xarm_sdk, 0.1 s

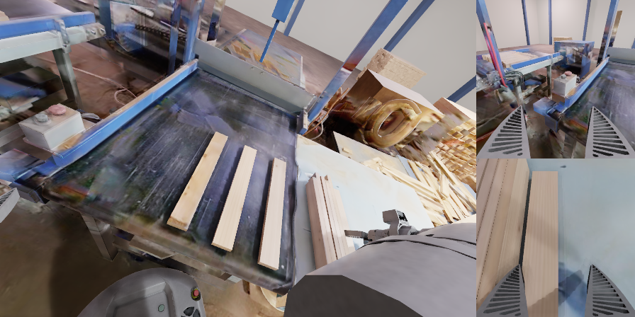R 81 -764 25, 33 -19 -93, -52 -85 -1, 119. L 350 253 194, 93 -2 -38, -2 -100 0, 119. Base. Head -29 51. Camera 68 -4 613, 54 -48 -69, -35 -87 33
right.set_servo_cartesian([80.8, -764.0, 24.8, -179.6, -22.2, -31.5])
right.set_gripper_position(844)
left.set_servo_cartesian([349.8, 252.6, 194.4, 179.5, -67.8, -0.7])
left.set_gripper_position(842)
base.move(0.0, 0.0, 0.0)
head.move(-28.7, 50.7)

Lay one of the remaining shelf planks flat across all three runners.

right.set_servo_cartesian([82.7, -763.0, 23.6, -179.8, -22.2, -31.3])
right.set_gripper_position(848)
left.set_servo_cartesian([350.0, 252.6, 194.2, 179.5, -67.8, -0.7])
base.move(-0.2, 0.0, 0.0)
